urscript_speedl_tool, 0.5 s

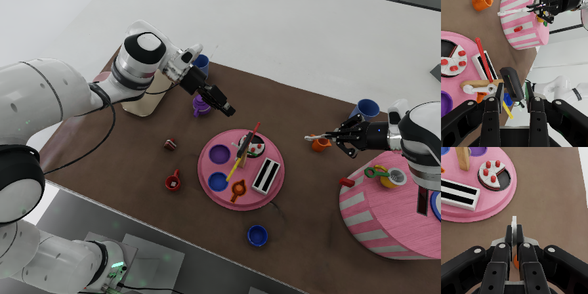R 332 646 349, -60 70 39, 31 -25 92, 8. L 22 600 408, 76 44 -49, 21 -87 -45, 32. Camera 859, -1 90 43, 100 1 0

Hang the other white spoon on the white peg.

speedl(in_tool([0.016, -0.002, -0.003, 0.25, 0.40, -0.09]), a=5) # right
rq_move(255) # right
speedl(in_tool([0.079, -0.018, 0.111, -0.41, -0.13, 0.16]), a=5) # left
rq_move(162) # left
